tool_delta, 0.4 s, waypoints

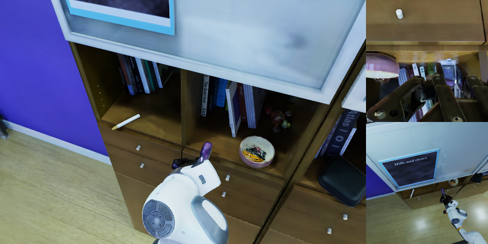R 54 694 458, 29 60 74, -93 -1 38, 22. Camera 756, 0 74 67, 100 0 0

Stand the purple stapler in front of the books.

R463504582507487503478
